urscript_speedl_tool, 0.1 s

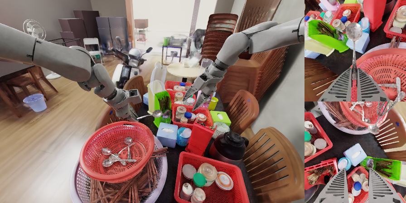R 205 401 535, -30 94 18, -60 -33 73, 64. L -84 468 487, 31 89 35, 20 29 -93, 13. Base. Camera 746, 0 58 81, 100 -1 0

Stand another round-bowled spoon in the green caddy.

speedl(in_tool([0.021, 0.019, 0.007, -0.04, 0.06, 0.04]), a=5) # right
rq_move(115) # right
speedl(in_tool([0.034, 0.006, 0.019, 0.10, 0.02, -0.08]), a=5) # left
rq_move(255) # left
set_base([0.000, 0.000, 0.00])
